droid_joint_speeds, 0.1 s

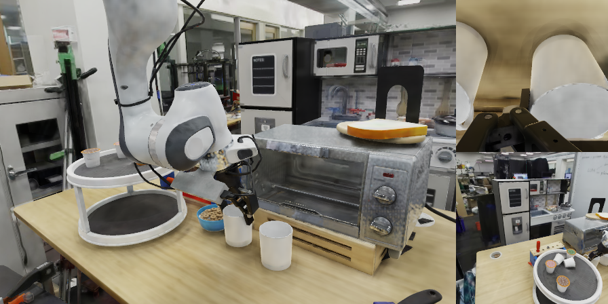R joints -7 32 -1 -139 0 190 0, 542 -71 70, 31 -4 -95, 15 99 0, 72. Camera -31 -427 433, 81 52 -28, 53 -85 -5

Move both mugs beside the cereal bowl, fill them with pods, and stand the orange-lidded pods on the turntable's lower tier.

[-0.01, 0.01, 0.00, 0.00, 0.00, 0.00, -0.01, 0.36]
